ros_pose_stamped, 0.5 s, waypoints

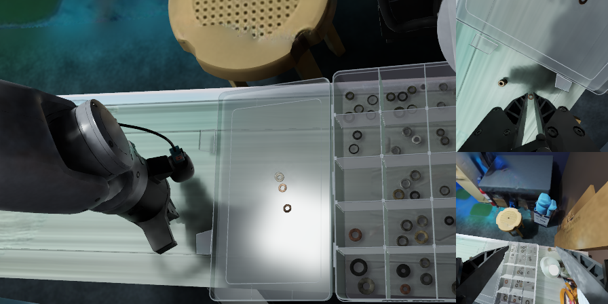R 454 -191 297, 54 11 -83, 15 -99 -4, 82. L 315 168 22, 0 -1 -100, -86 -51 1, 9. Camera 152 -187 866, 27 31 -91, 9 -95 -29
right_pose: {position: {x: 0.4535, y: -0.1909, z: 0.2966}, orientation: {x: -0.955, y: -0.065, z: -0.288, w: 0.039}}
right_gripper: {position: 0.0819}
left_pose: {position: {x: 0.3150, y: 0.1678, z: 0.0218}, orientation: {x: 0.869, y: -0.495, z: 0.001, w: 0.005}}
left_gripper: {position: 0.0091}

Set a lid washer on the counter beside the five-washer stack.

left_pose: {position: {x: 0.3168, y: 0.1673, z: 0.0147}, orientation: {x: 0.869, y: -0.494, z: 0.003, w: 0.005}}
left_gripper: {position: 0.0042}
